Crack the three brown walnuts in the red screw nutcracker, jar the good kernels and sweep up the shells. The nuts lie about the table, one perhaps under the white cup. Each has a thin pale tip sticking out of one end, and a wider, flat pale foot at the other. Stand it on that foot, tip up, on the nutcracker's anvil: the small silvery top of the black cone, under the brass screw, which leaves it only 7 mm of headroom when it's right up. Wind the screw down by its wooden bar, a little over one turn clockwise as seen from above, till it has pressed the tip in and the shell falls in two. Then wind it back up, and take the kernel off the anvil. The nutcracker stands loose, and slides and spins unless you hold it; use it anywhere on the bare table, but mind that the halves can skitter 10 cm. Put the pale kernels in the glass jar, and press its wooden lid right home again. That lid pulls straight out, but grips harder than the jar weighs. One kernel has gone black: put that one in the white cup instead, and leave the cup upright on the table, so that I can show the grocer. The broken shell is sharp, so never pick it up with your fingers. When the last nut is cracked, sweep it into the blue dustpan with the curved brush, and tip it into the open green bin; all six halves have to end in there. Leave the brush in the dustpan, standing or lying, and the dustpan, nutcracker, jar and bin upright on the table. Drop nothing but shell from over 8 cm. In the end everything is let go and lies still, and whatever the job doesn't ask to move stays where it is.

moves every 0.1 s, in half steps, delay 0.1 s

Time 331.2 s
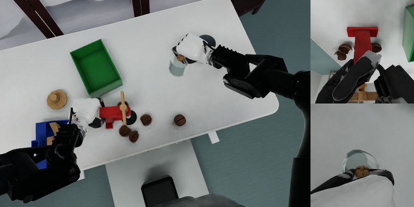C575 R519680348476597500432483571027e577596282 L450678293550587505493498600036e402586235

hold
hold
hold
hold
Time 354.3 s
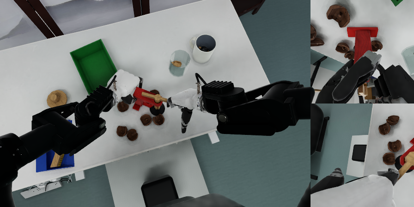C575 R512665288473580447462542583090e574562272 L479678311546587483539498592037e424588248

R497496565 L506502496
R476498558 L506502496
R463498549 L506502496
R447498531 L506502496
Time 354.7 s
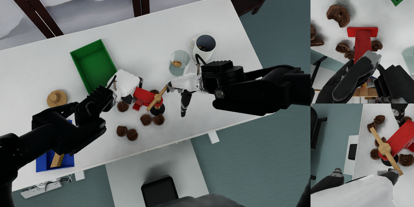C575 R509663301472581448463541583090e572564273 L479678311546587483539498592037e424588248

R441500518 L506502496
R440500497 L506502496
R441500480 L506502496
R449500464 L506502496
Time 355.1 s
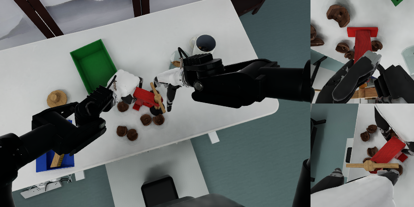C575 R499663303472580448464541583090e564565275 L479678311546587483539498592037e424588248

R458498454 L506502496
R477498442 L506502496
R491498438 L506502496
R511496441 L506502496
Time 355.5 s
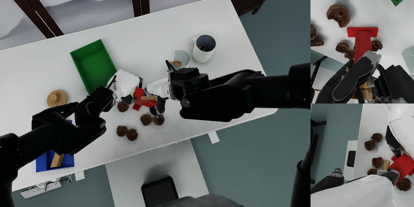C575 R493663293472581448463541583090e560564275 L479678311546587483539498592037e424588248

R527494446 L506502496
R515474475 L506502496
R497454501 L506502496
R490456511e498468476 L506502496
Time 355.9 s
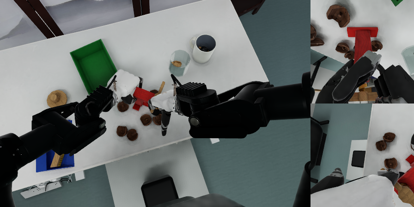C575 R496658284473580447463542583090e562559272 L479678311546587483539498592037e424588248

R492470510e492472478 L506502496
R494484506 L506502496
R495494503 L506502496
L506502496
